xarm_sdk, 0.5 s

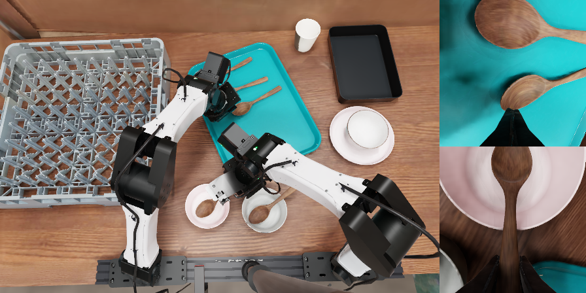R 207 19 64, -9 30 -95, 81 58 11, 14. L 445 19 55, 24 -37 -90, 44 -78 44, 0. Camera 24 36 891, 34 2 -94, -2 -100 -3
right.set_servo_cartesian([207.3, 18.8, 64.1, 173.5, -16.9, 127.4])
right.set_gripper_position(131)
left.set_servo_cartesian([444.7, 18.7, 55.0, 153.6, -1.5, 29.9])
left.set_gripper_position(0)

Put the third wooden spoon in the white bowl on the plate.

right.set_servo_cartesian([214.8, 21.3, 91.8, 170.6, -17.6, 128.6])
right.set_gripper_position(443)
left.set_servo_cartesian([444.8, 18.6, 55.1, 153.6, -1.5, 29.9])
